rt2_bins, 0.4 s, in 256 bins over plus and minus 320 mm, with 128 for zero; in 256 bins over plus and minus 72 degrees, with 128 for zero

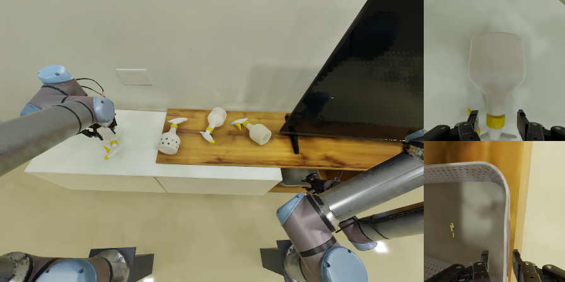R 355 -576 219, 40 15 -91, -92 1 -40, 33. L 520 441 533, -4 -3 -100, 54 -84 0, 52. Camera 75 1 1177, 53 -4 -85, -4 -100 2

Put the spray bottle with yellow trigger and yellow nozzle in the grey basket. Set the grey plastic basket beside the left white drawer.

0 132 128 115 128 131 128 167 128 128 118 129 128 128 220
